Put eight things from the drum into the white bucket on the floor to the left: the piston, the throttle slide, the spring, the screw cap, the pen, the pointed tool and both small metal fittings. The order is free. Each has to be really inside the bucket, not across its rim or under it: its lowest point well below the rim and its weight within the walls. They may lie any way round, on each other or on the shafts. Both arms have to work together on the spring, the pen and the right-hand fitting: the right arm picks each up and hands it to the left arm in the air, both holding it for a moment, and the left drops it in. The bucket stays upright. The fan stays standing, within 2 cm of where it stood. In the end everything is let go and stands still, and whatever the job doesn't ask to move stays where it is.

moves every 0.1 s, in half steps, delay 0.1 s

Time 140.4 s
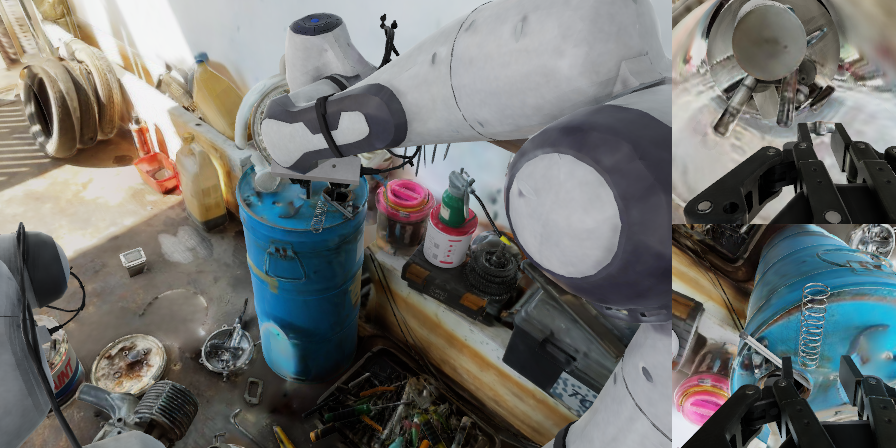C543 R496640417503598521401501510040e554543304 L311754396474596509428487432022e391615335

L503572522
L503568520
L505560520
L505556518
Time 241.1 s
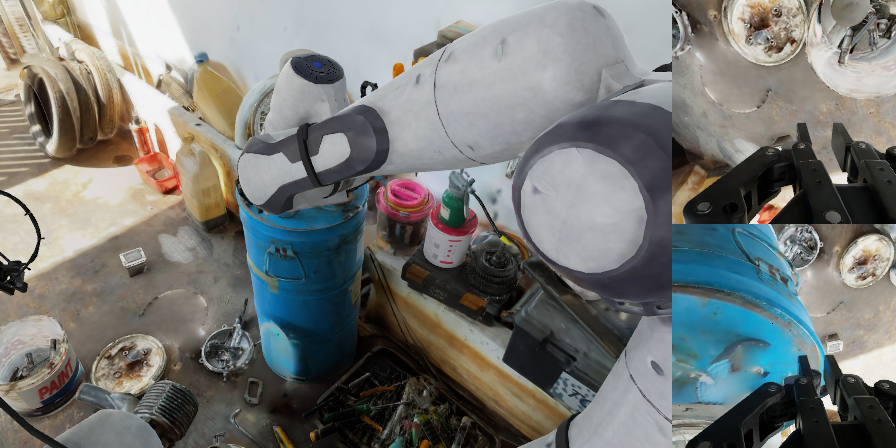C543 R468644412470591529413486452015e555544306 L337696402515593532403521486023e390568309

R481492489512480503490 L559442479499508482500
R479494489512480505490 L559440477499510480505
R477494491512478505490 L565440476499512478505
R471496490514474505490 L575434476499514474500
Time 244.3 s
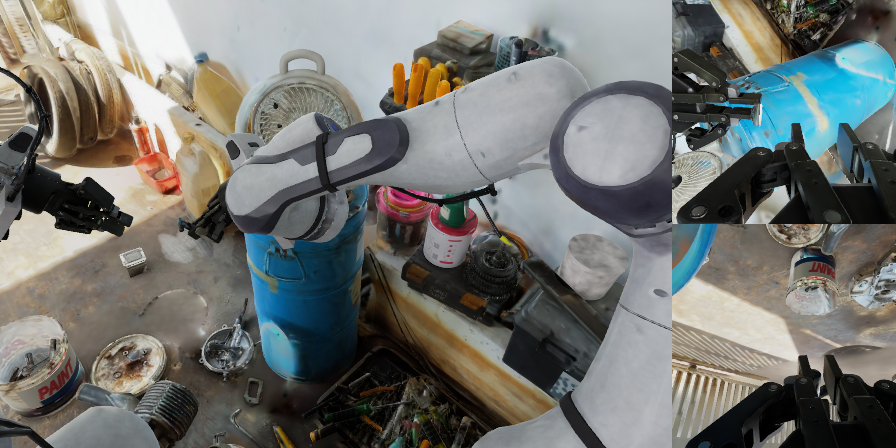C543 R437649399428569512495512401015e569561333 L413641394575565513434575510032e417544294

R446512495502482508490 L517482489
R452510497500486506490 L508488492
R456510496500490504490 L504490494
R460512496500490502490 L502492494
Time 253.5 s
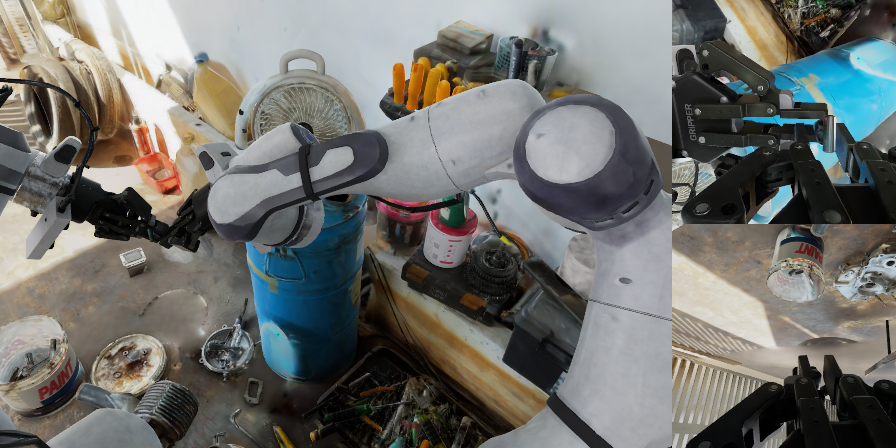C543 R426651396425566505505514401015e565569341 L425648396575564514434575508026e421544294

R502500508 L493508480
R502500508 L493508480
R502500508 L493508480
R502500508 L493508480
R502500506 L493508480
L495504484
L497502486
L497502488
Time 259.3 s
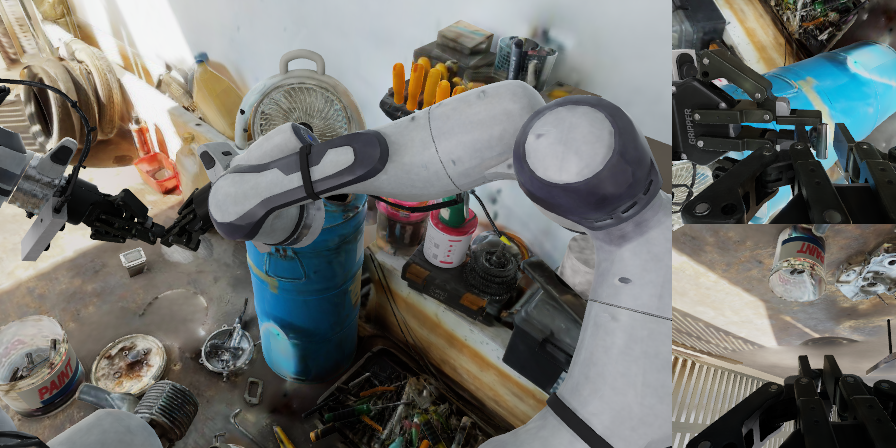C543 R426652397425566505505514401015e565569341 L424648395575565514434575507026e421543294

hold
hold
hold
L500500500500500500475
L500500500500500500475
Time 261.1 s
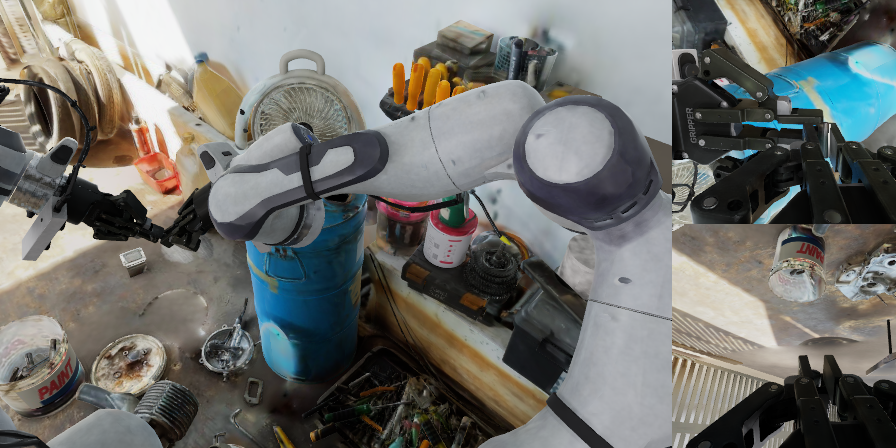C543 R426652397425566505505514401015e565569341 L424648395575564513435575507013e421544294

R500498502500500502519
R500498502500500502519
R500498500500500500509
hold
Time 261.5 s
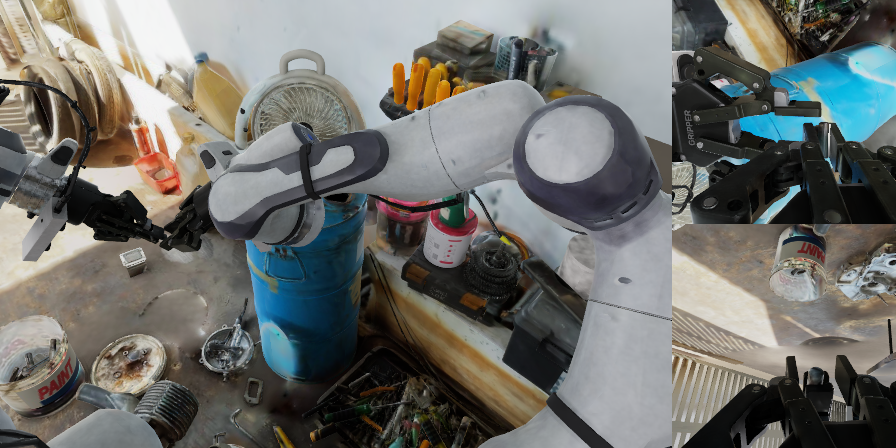C543 R426651397425565506505514401034e565569341 L424648395576564513435576506013e420544294

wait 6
R524482495
R546460491
R550460491
R565454484500498498508 L476516495
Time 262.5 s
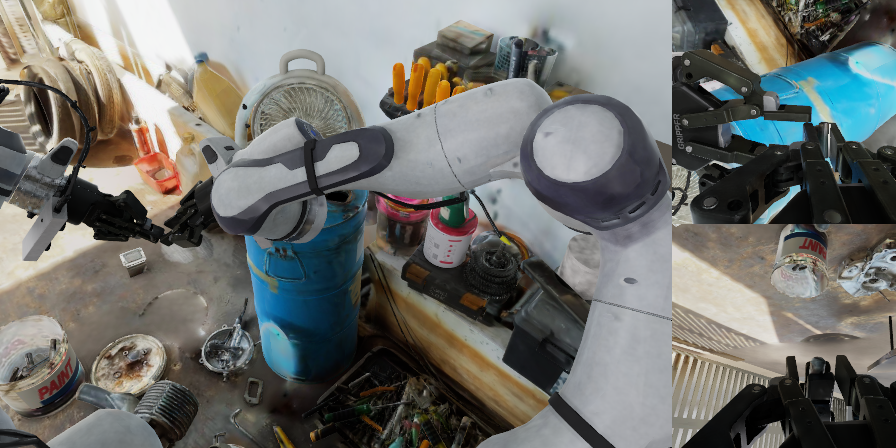C543 R428647398423564505505514401034e569568340 L424648396576564513435576507013e420544294

R573454478500500496508 L452534493500500502490
R575454472500500494507 L435546490500500502490
R572458470500500492509 L423556490498506506490
R568466468501500490509 L419562492499510510490
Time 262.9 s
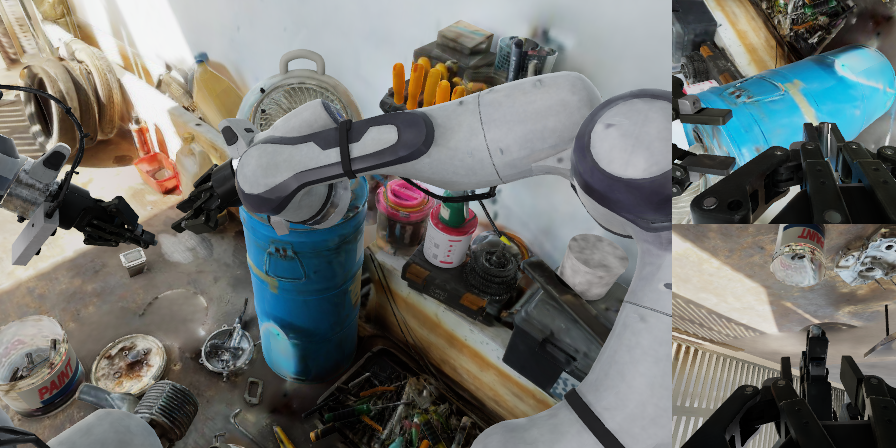C543 R437636397421561504505513401047e579565336 L415654393572568511431572505013e417545296

R564470468501502488508 L418564497499514514490
R551486473501502488500 L440550503503512510490
R545492475501502488500 L440550503501514514490
R541496478499504488500 L438552499501518518490
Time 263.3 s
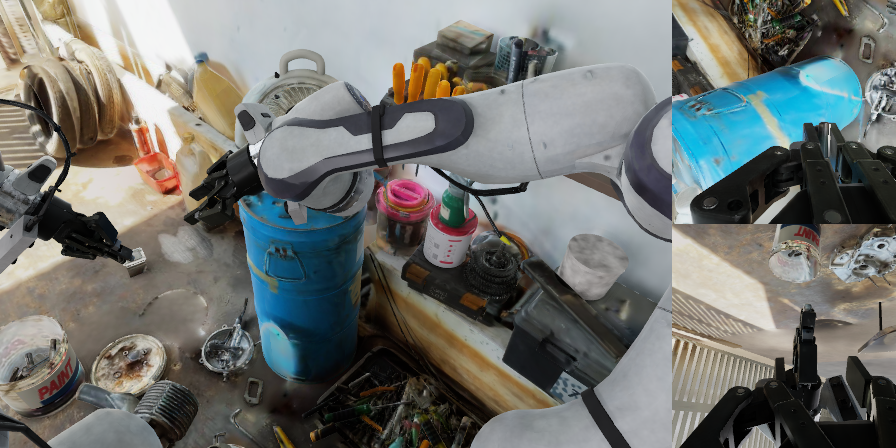C543 R442631395421562504506514401051e585563332 L405661392567573507426567507013e412548298

R539492478499504490500 L428558498499520522490
R533498480499504490500 L446546501499516516490
R527506484497504490500 L444548501499518518490
R519516487497506490500 L438554499497520520490
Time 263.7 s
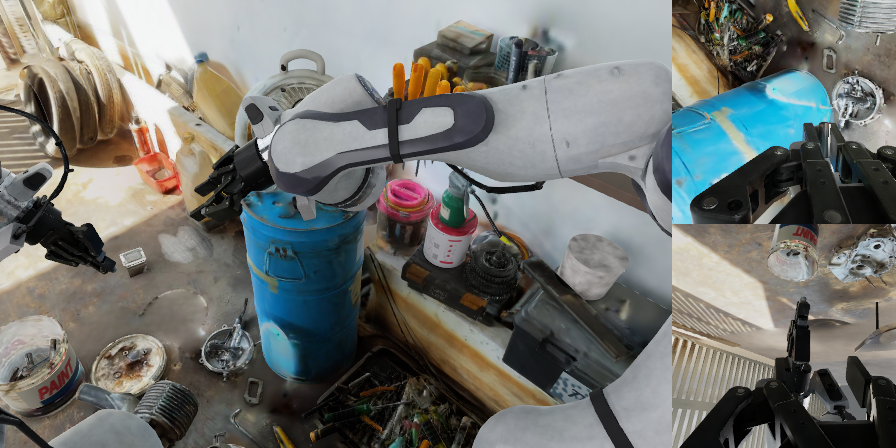C543 R445627393421562504507515401051e588561329 L396667391559581501419558511013e409551301

R515518489497506490500 L434558498497520524490
R512518491499506490500 L428562498495522526490
R512516491499506490500 L426564498496522528490
R512516493499506490500 L434558500495520524490
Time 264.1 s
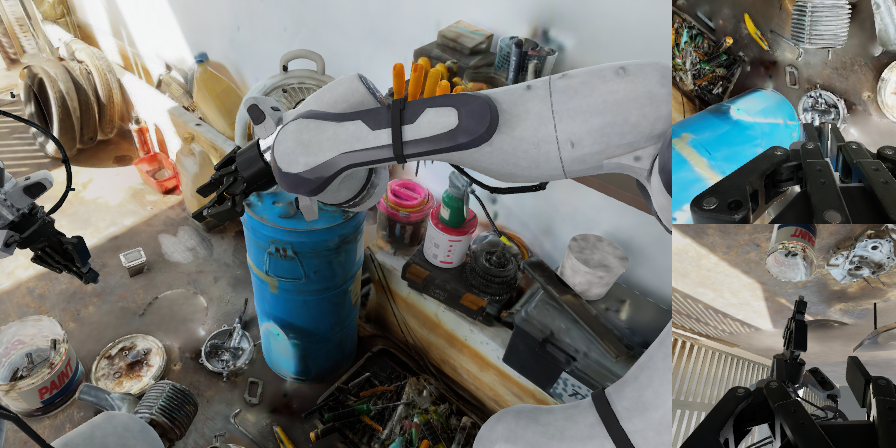C543 R445628393421562503507515401051e588561329 L383676389543590493412544519013e406554305

R512516493499506490500 L434558500493520526490
R512516493499506490500 L430560498494522528490
R512516493499506490500 L436556498493518526490
R512516493499506490500 L434558498491518527490
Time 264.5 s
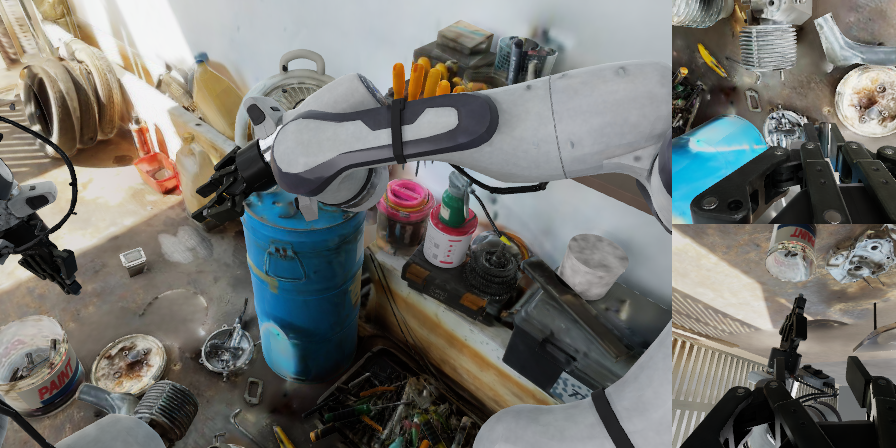C543 R445628393422562503507514401051e588561328 L374683389529595488409532527013e405556308

R512514495499506490500 L430560498492518529490
R510510499502506492500 L436556498491516527490
R508504502502504494500 L432560500491516527490
R504500502 L428562498492518529490
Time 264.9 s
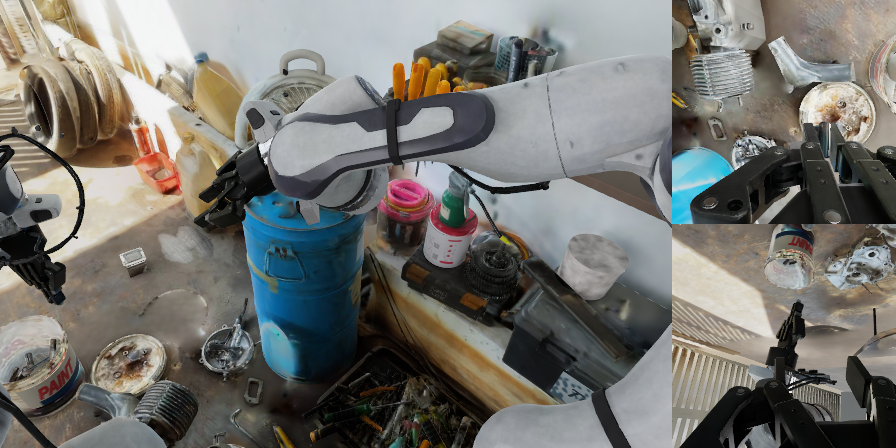C543 R446630392424565504506514401051e587559327 L363690388513598482408519535013e404559312

L432558498491516527490
L430560498492516529490
L426562498492516529490
L426562500492516529490
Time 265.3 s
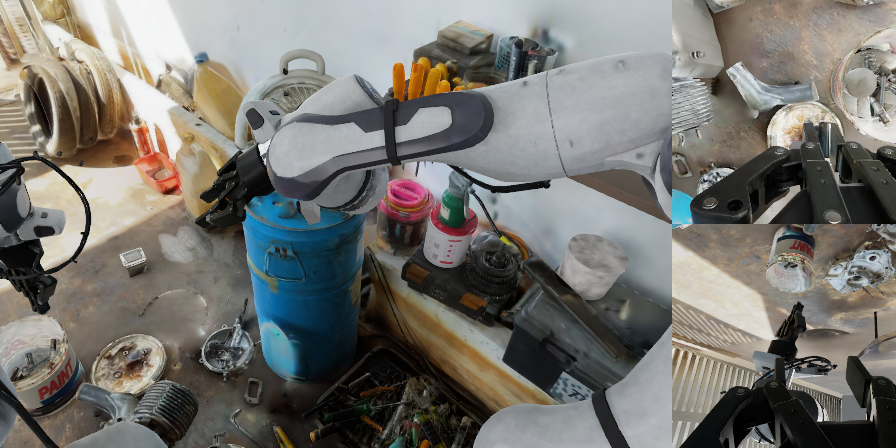C543 R447630392424565505506514401051e586558326 L352697388496598479410505543013e403564317

L422564500491516527490
L420564502491516527490
L416566503492514529490
L436552502493510520490
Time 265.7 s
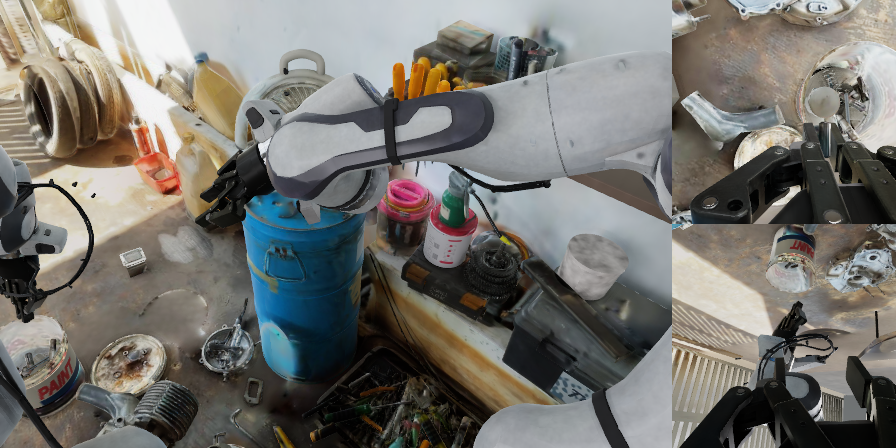C543 R447630392424565505505514401051e586558326 L340705388480595477414494551013e402569322

L438554503493510518490
L432556504495510518490
L420562502493510522490
L436554500495508518490
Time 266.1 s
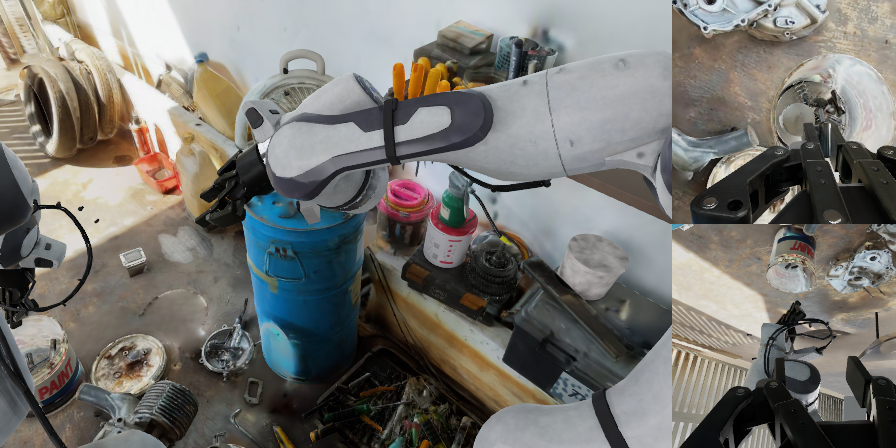C543 R447630392425565505505514401051e586557325 L331711389469592477418487556013e400576326

L438562501495504512490
L436568504496502506490
L426572502
L438562501
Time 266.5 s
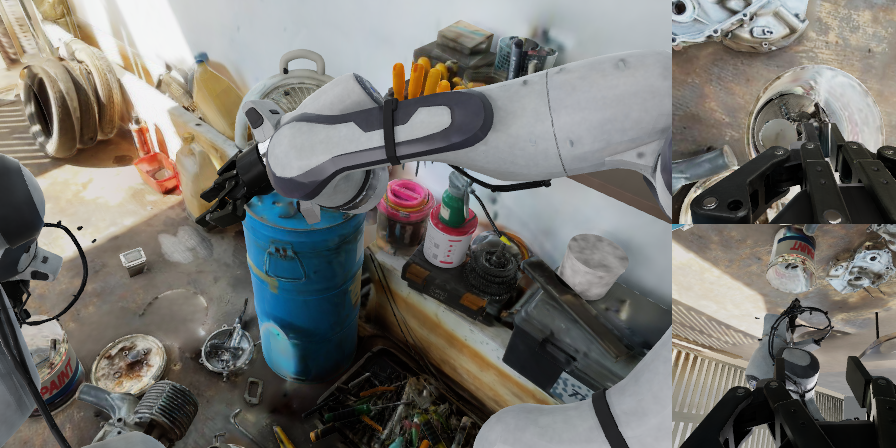C543 R447630392425565505505514401051e586557325 L323719389464590476420483557013e398584330

L440574499
L444582499
L440590499
L452576499
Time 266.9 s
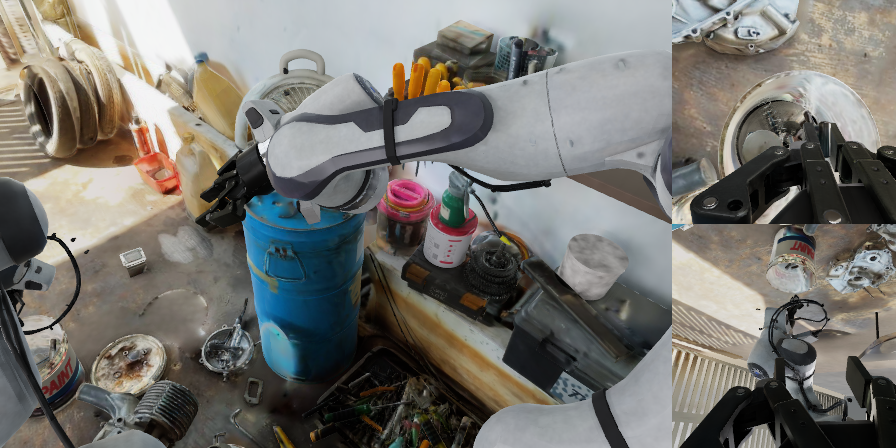C543 R447630392425565505505514401051e586557325 L316728390464590476420483557013e394594332

L464586500
L476592499
L482604499
L484586499
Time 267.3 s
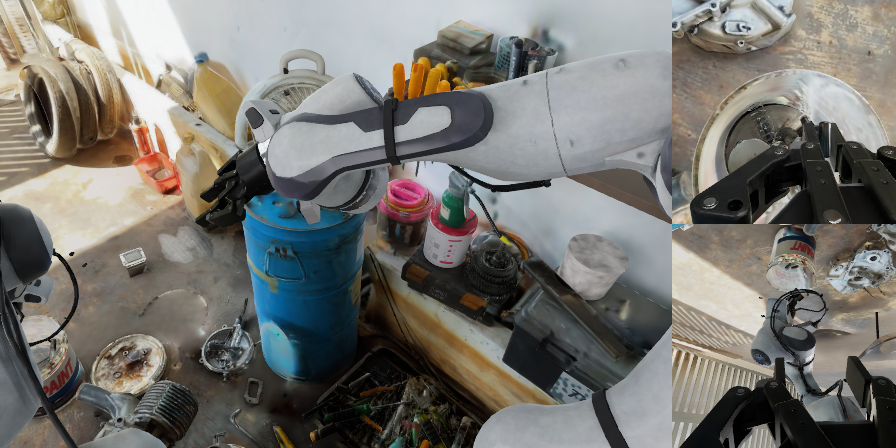C543 R447630392425565505505514401051e586557325 L312739390463590476420483557013e391604333

L486590497
L488592497
L488592497
L490576495
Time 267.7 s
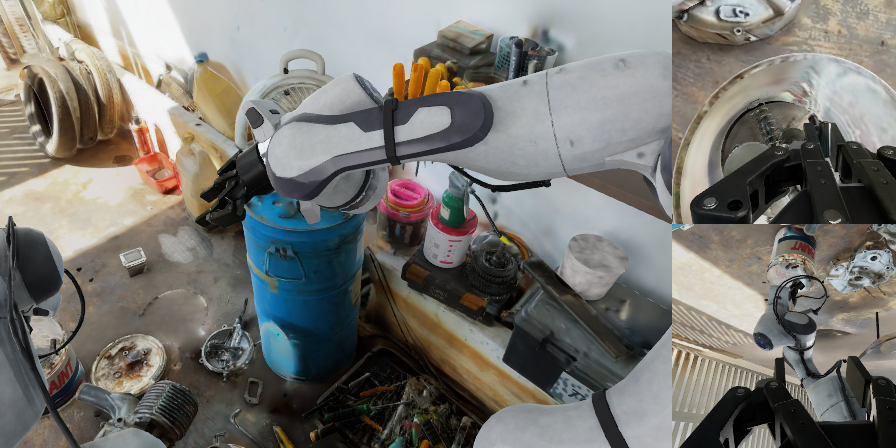C543 R447630392424565505505514401051e586557325 L312750390463590476420483558013e390615334

L490570497
L490562497
L492556494
L494550494
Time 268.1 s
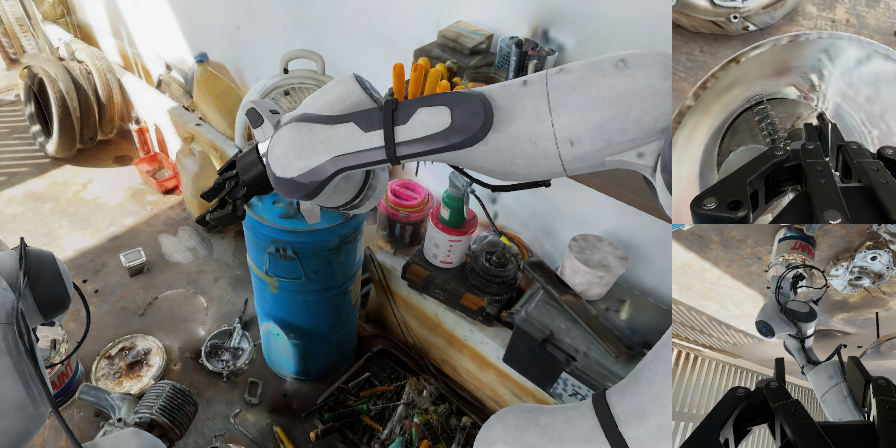C543 R447630392424565505505514401051e586557325 L311758390463590476421483559013e390623334

L494542492
L496536492
L495534490
L497534490
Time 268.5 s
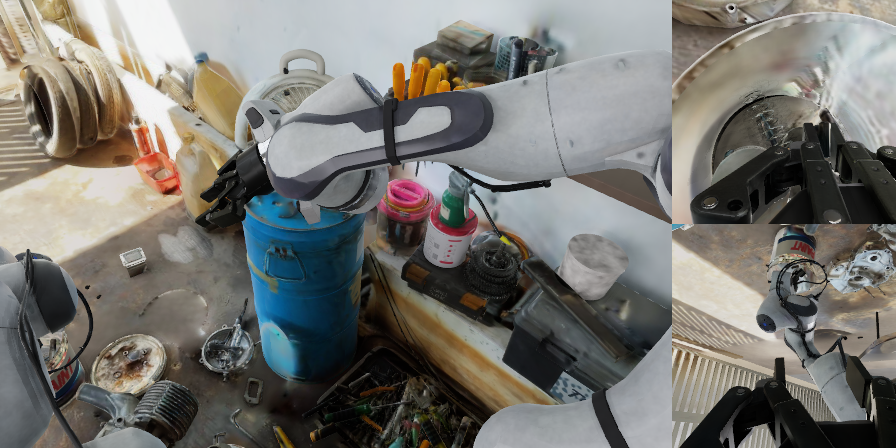C543 R447630392424565505505514401051e586557325 L311762391462590477421482559013e390628333

L497536488
L497536488
L497532488
L499526488
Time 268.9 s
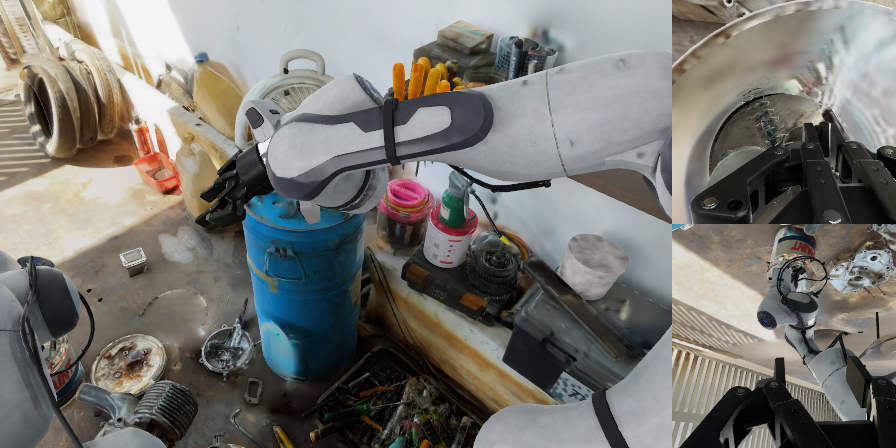C543 R447630392424565505505514401051e586557325 L311765391462590477421482559013e390631333

L499520488
L499516486
L499514486
L501514486
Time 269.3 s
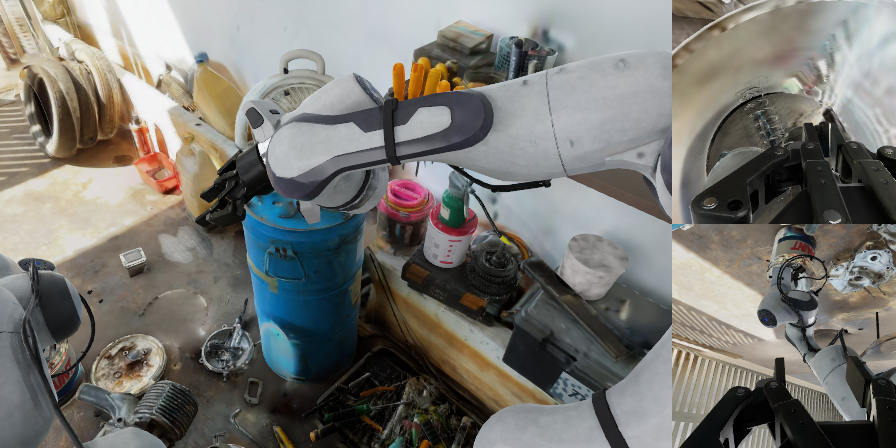C543 R447630392424565505505514401051e586557325 L310765391462590477421481559013e390632333

L501514486
L501514484
L501514484
L503516484
L503516484
L503516484
L503514484
L503514484
L501512488
L501510490
L499510490
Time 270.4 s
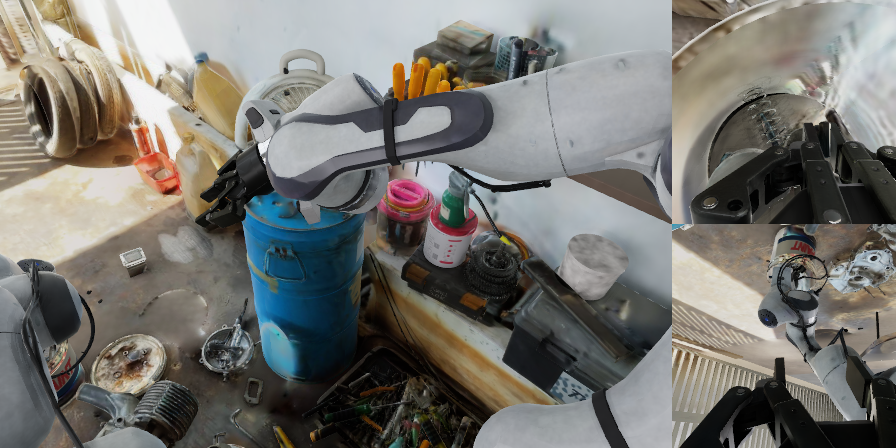C543 R447630392424565505505514401051e586557325 L310766391462590477421482558013e390632333

L499510490
L499510490
L499508490
L501508490
L501508490
L501508490
L501508490
L501508490
L500508492
L500506496
hold
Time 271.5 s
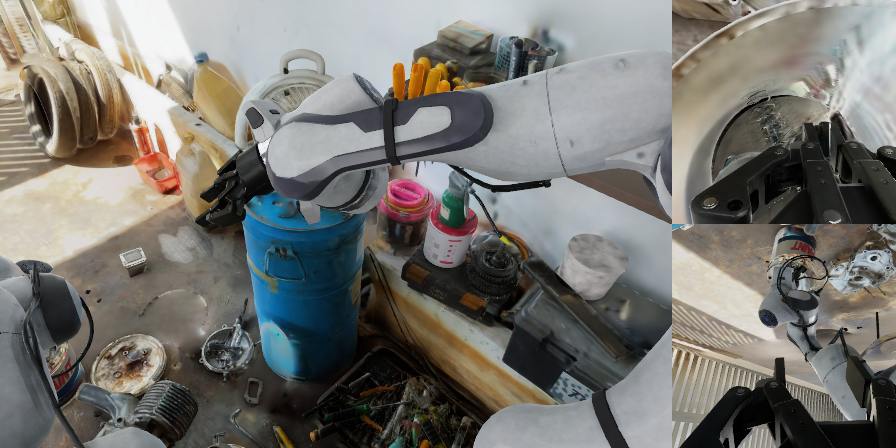C543 R447630392424565505505514401051e586557325 L311767389464590476420484558013e390633333

hold
hold
hold
hold
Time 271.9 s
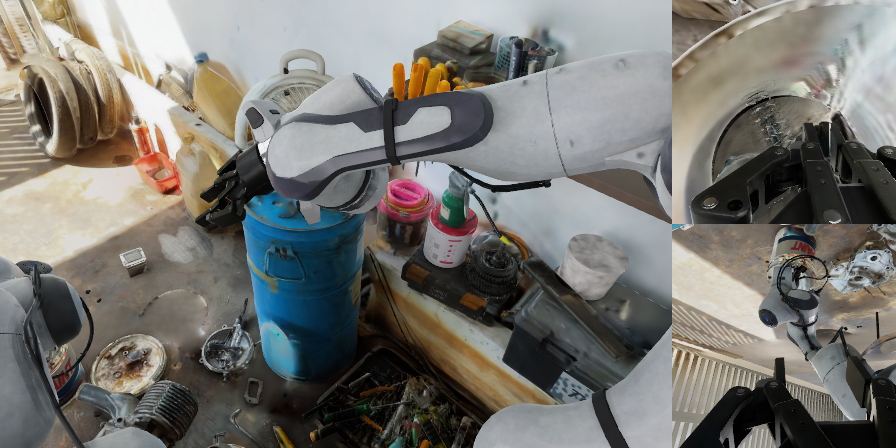C543 R447630392424565505505514401051e586557325 L311767389464590476420484558013e390634333

L500500500500500502515
L500500500500500502515
L500500500500500502515
L500500500500500502508
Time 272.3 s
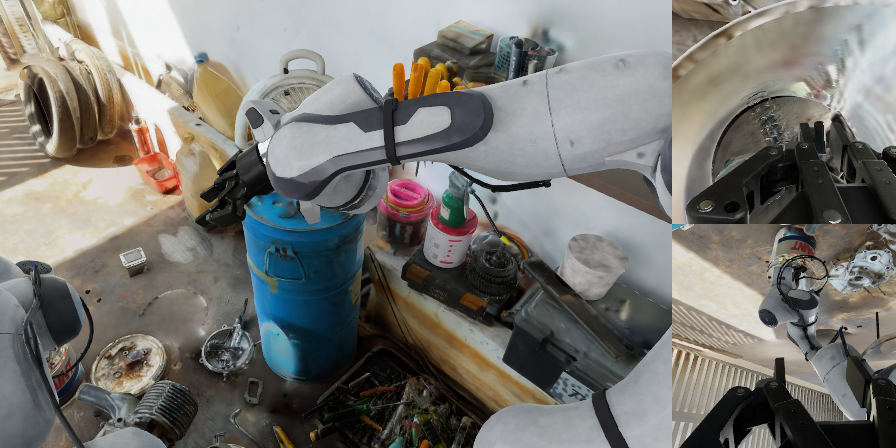C543 R447630392424565505505514401051e586557325 L310767389464590476420484558028e390634333

hold
hold
hold
hold
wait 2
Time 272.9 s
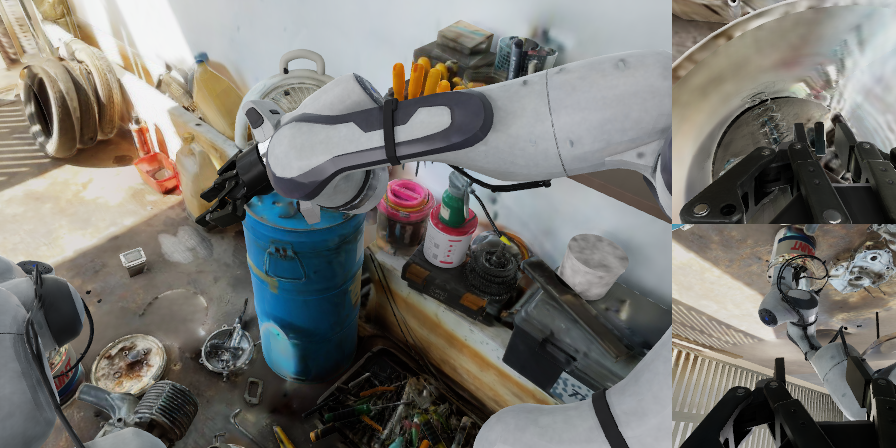C543 R447630392424565505505514401051e586557325 L311767389463590475421484559028e390633333

hold
L500460500
L500422500
L504378498
L510344493
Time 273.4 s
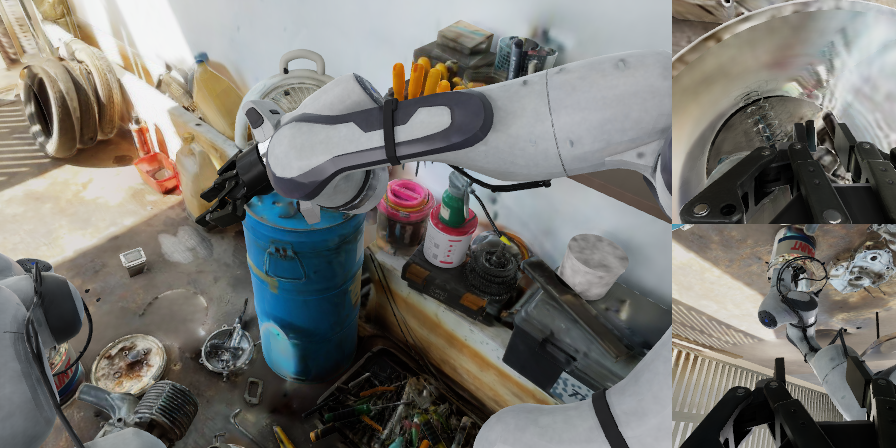C543 R447630392424565505505514401051e586557325 L309762391462590477421482559028e390628333

L519328489501494490507
L527324482505490480507
L539338478510484467517
L545352477514482455511
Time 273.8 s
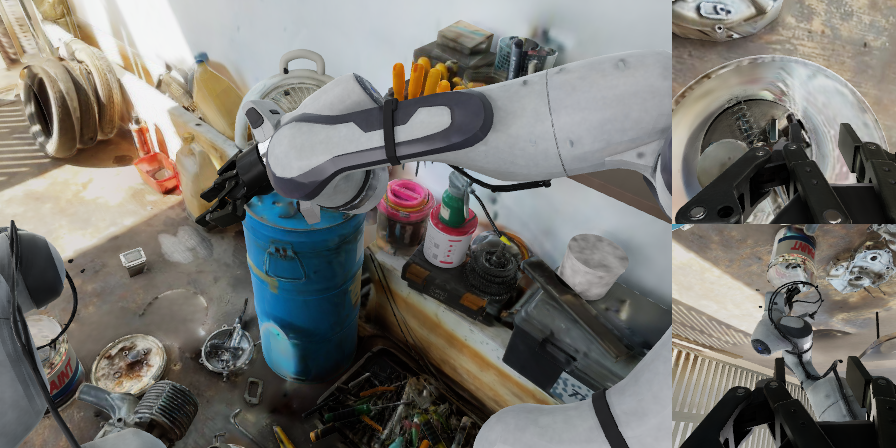C543 R447630392424565505505514401051e586557325 L307739393466592479417482553034e389610332

L547368481515484453518
L543378488516486457509
L544400494514492465511
L546416499510496471500
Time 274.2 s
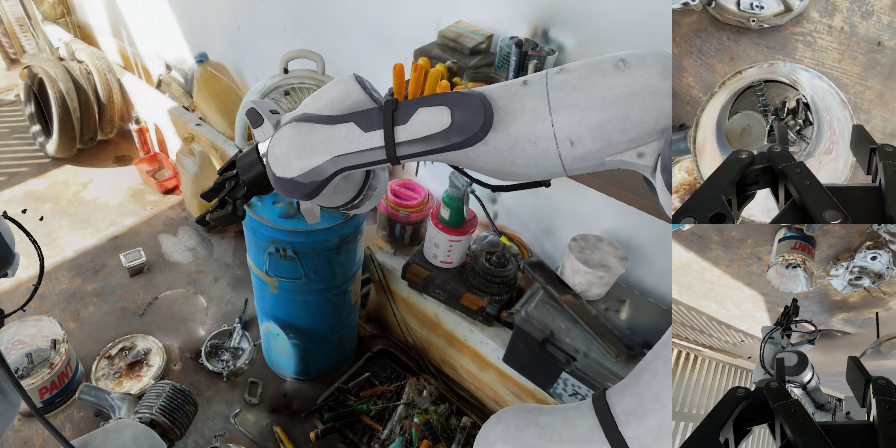C543 R447630392424565505505514401051e586557325 L309721392486598484410494542053e385596326

L544446500505500480500
L538466498501502486500
L532480494501504490500
L528484492502506492500
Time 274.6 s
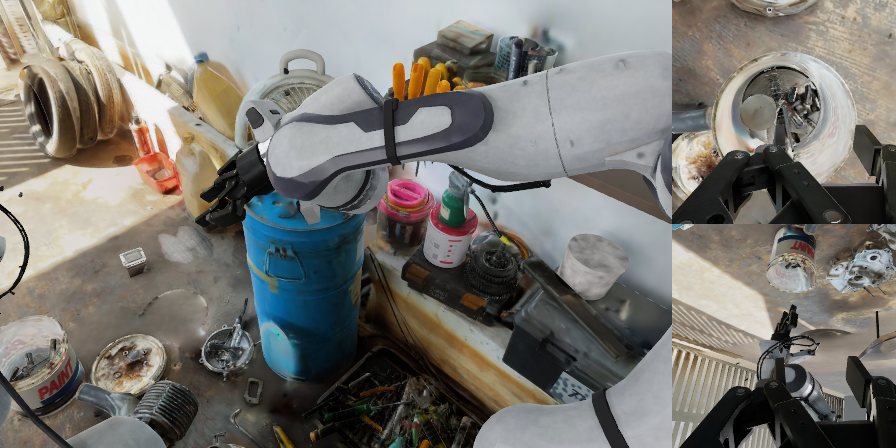C543 R447630392424565505505514401051e586558325 L312716393492599486408498540056e384591323

L524484493502506492500
L520480495502506494500
L520480495502506494500
L520480497502506494500
L520480497502506494500
L518478497502506494500
L518478495502506494500
L518478495502506494500
L518480495502506494500
L518480495502506494500
L518480495502506494500
L518480495502506494500
L518480495502506494500
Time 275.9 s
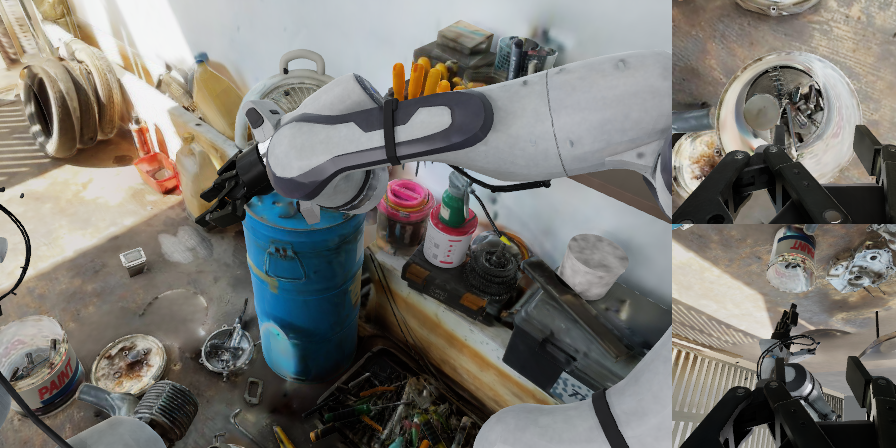C543 R447630392424565505505514401051e586558325 L313717393492599486409498540056e384591322

L516480495502504494500
L512484495
L508490496
L506498496
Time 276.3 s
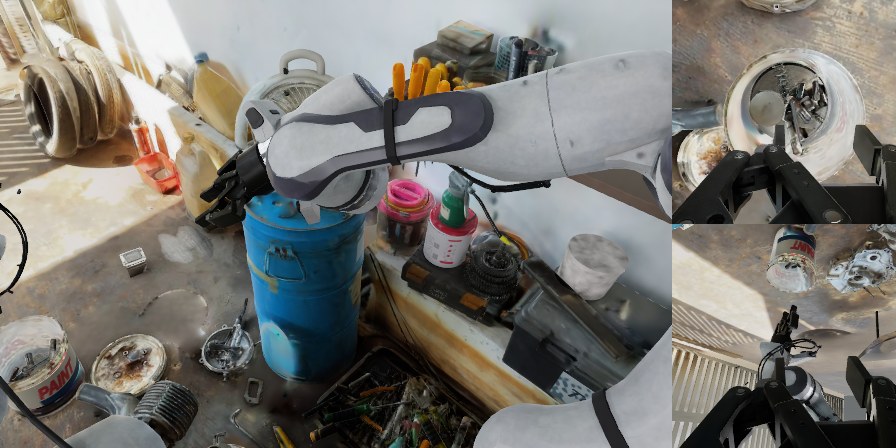C543 R447630392424565505505514401051e586558325 L314714393494599487409499542056e384589321

L506500498
L506502498
hold
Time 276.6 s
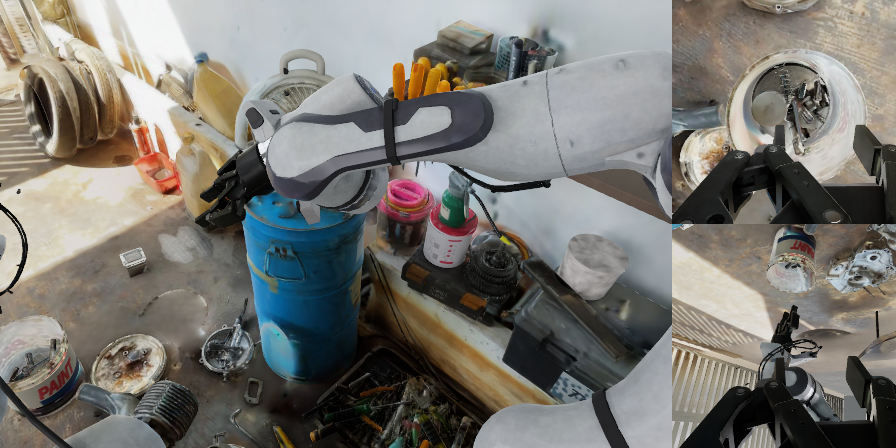C543 R447630392424565505505514401051e586558325 L314714392494599487409500542056e384588321

done
